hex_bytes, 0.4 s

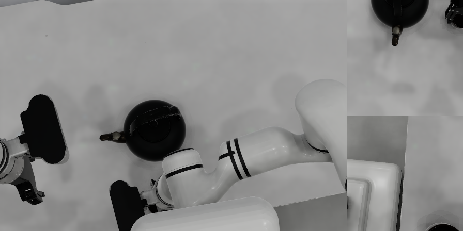R -32 989 77, -16 99 -5, -26 0 96, 50. L -247 812 109, 0 100 1, 32 1 -95, 61. Camera 1018, 0 96 26, 100 0 0

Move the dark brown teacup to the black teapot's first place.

83C8086CE805809801617800800800800800800000
